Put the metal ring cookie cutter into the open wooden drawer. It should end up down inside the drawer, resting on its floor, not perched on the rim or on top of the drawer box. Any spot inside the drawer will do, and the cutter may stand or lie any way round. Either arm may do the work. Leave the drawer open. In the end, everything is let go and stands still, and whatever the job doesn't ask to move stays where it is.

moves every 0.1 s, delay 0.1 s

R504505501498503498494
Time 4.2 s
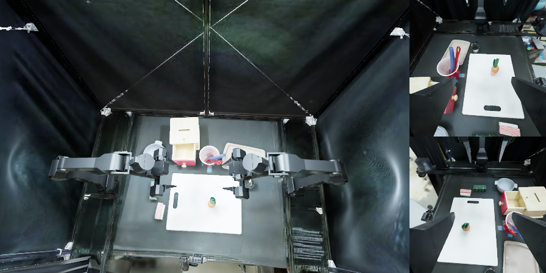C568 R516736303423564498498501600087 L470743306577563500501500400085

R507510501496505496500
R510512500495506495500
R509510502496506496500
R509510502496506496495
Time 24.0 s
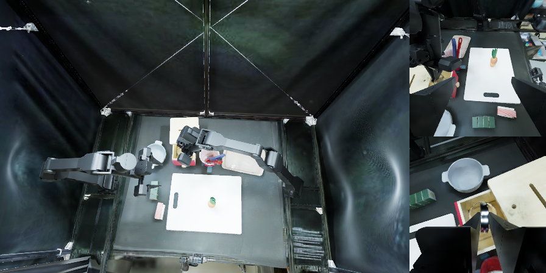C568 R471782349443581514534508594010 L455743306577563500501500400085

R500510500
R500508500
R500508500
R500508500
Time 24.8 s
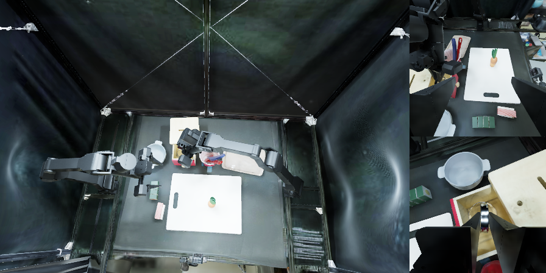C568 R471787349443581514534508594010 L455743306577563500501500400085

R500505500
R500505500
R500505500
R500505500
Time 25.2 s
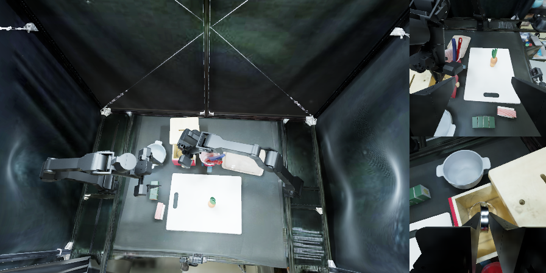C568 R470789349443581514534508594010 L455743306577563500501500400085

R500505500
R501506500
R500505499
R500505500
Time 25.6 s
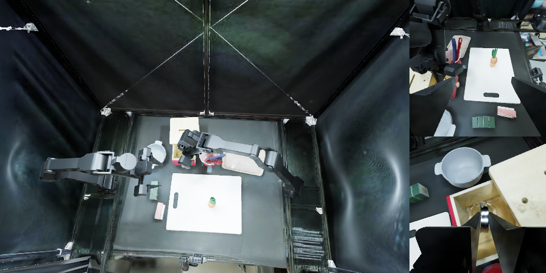C568 R471791349443581514534508594010 L455743306577563500501500400085

R500504501
R501503500
hold
hold
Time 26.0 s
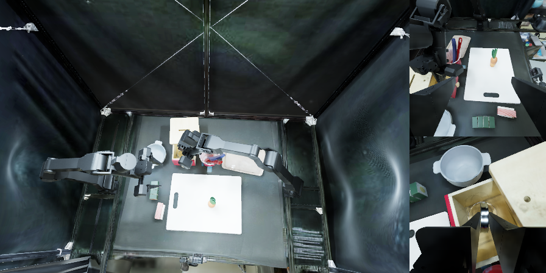C568 R471792349443581514534508594010 L455743306577563500501500400085

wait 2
R500500501500500500514
R500500500500500500514
R500500500500500500514
hold
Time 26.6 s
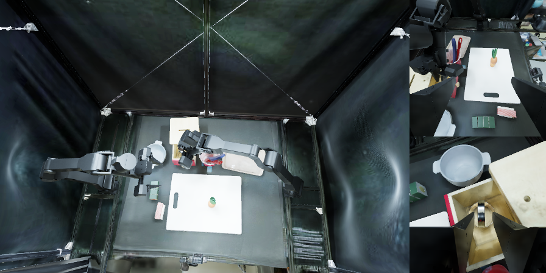C568 R471792349443581514534508594025 L455743306577563500501500400085

hold
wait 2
R500493500
R500488500
R500486499
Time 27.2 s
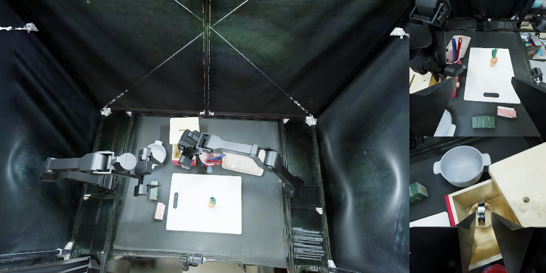C568 R471792349443581514534508594023 L455743306577563500501500400085

R500484499
R500485500
R501489500
R501489499500500500507
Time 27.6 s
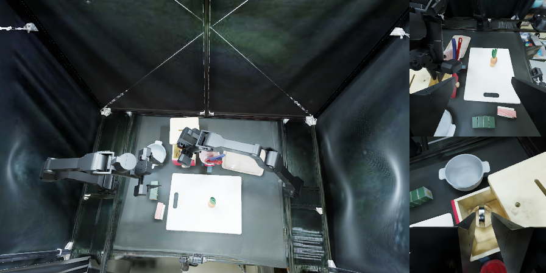C568 R470786349443581514534508594023 L455743306577563500501500400085

R501487498500500500507
R502486498
R502484498
R502486499
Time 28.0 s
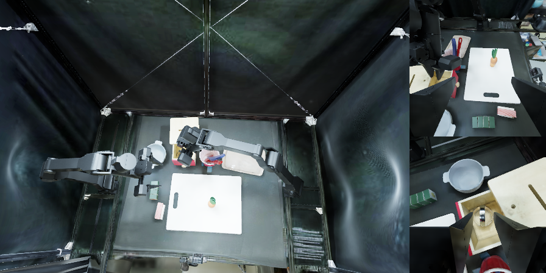C568 R471780348443581514534508594030 L455743306577563500501500400085

R502486498
R502487499
R503488497500500500540
R505488495500500500540
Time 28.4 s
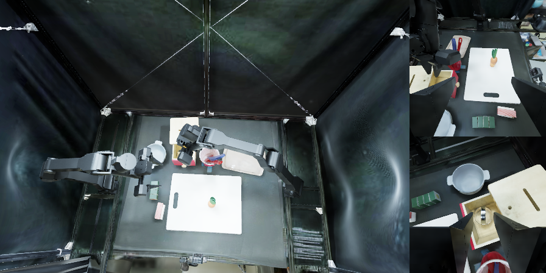C568 R471775348443581514534507594030 L455743306577563500501500400085

R506489493500500500531
R507487494500500500510
R507488494
R506488494
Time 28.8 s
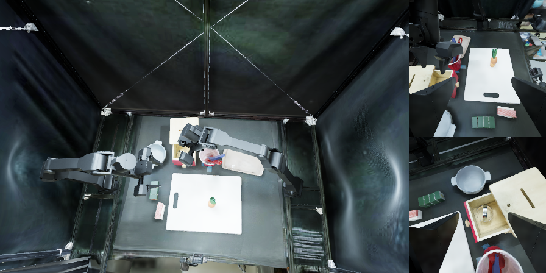C568 R474770346443581514533507594075 L455743306577563500501500400085

R505490495
R506491495500500500511
R508493493500500499511
R509492491500501499506
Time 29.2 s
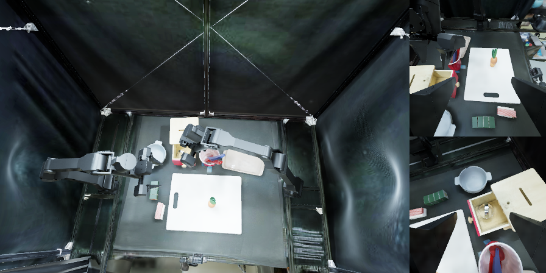C568 R476765343443581514533507594084 L455743306577563500501500400085

R509492490
R507493493
R504497497
hold
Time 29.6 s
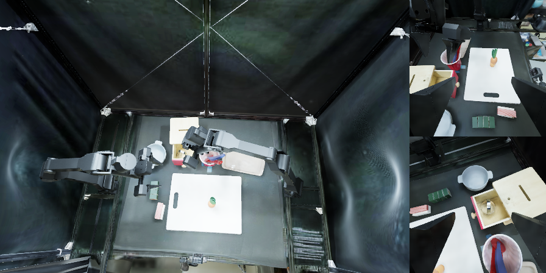C568 R479762340443581514534507594086 L455743306577563500501500400085

hold
hold
hold
hold
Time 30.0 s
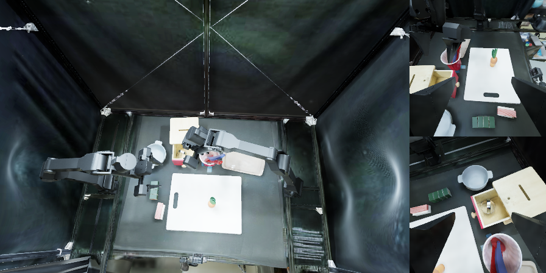C568 R479762340444581514534507594086 L455743306577563500501500400085

hold
hold
hold
hold
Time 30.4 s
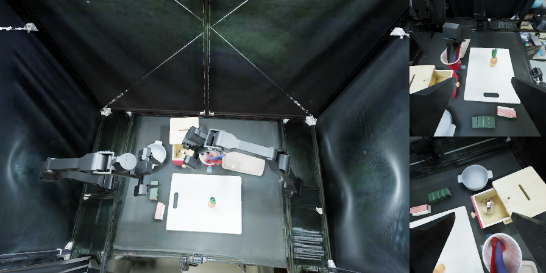C568 R479762340444581514534507594086 L455743306577563500501500400085

hold
hold
hold
hold
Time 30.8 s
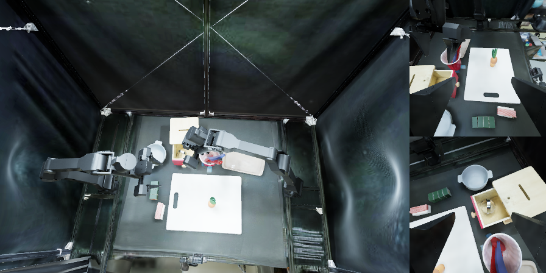C568 R479762340444581514534507594086 L455743306577563500501500400085

done
